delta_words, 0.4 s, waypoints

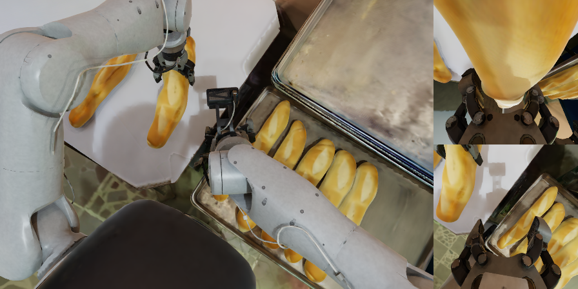R 29 701 215, -4 81 58, 100 0 7, 99. L -118 783 391, -4 98 -18, 98 1 -19, 86. Camera 890, 0 97 24, 100 0 0

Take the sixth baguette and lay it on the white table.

R right 141 down 28 near 91 tipaway 1 cw 6 open 1 L left 125 down 22 away 18 tipnear 1 cw 22 tipleft 1 close 5
